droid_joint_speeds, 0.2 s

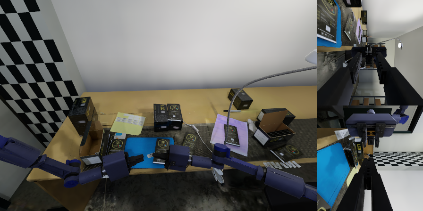R joints -27 67 12 -74 -10 -33 -32, 515 15 153, 15 99 0, 0 0 100, 0. L joints -15 65 64 -95 91 64 95, 496 81 157, 37 -93 -1, 0 -1 100, 21. Base. Camera 170 0 744, 77 0 -64, 1 -100 1

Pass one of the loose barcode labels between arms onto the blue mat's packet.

[0.00, -0.05, 0.00, -0.07, 0.02, 0.01, 0.00, 1.00, -0.05, -0.05, 0.02, -0.08, 0.02, 0.01, 0.02, 0.73, 0.000, 0.000, 0.00]
